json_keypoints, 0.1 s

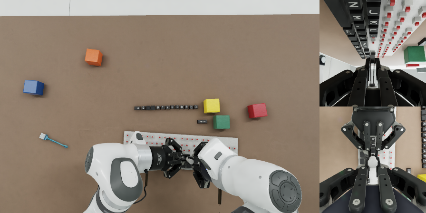R 360 -95 148, 3 35 -94, 100 -7 0, 15. L 362 -83 76, -6 -82 -58, 100 -7 0, 13. Camera 457 4 867, 11 0 -99, -1 -100 0
{"right": {"points": [357.2, -136.5, 260.7, 343.1, -93.8, 148.1, 377.9, -96.2, 148.2]}, "left": {"points": [369.6, 14.7, 145.0, 379.0, -84.4, 75.8, 345.6, -81.9, 75.8]}}

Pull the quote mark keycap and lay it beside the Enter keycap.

{"right": {"points": [357.9, -136.9, 270.6, 351.2, -94.7, 158.0, 371.1, -96.1, 158.1]}, "left": {"points": [370.1, 14.3, 141.7, 372.9, -84.3, 72.7, 352.9, -82.9, 72.7]}}
